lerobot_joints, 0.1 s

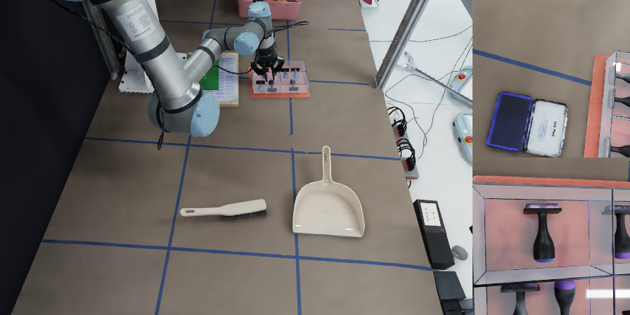R joints 31 -47 86 -84 99 -26, 505 -71 65, 21 1 -98, 97 8 21, 27. L joints -33 -126 -112 -80 -100 -83, 459 138 194, 24 -1 -97, 25 -97 7, 38. Camera 417 -1132 1000, -3 57 -82, 100 6 1
{"right_j1.pos": 30.8, "right_j2.pos": -46.6, "right_j3.pos": 86.2, "right_j4.pos": -83.7, "right_j5.pos": 99.4, "right_j6.pos": -25.9, "right_grip.pos": 31, "left_j1.pos": -33.5, "left_j2.pos": -125.9, "left_j3.pos": -111.6, "left_j4.pos": -80.0, "left_j5.pos": -99.8, "left_j6.pos": -82.9, "left_grip.pos": 43}

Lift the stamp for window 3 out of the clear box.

{"right_j1.pos": 32.4, "right_j2.pos": -53.4, "right_j3.pos": 98.4, "right_j4.pos": -81.7, "right_j5.pos": 102.6, "right_j6.pos": -13.3, "right_grip.pos": 31, "left_j1.pos": -33.5, "left_j2.pos": -126.5, "left_j3.pos": -110.9, "left_j4.pos": -80.0, "left_j5.pos": -100.3, "left_j6.pos": -80.8, "left_grip.pos": 31}
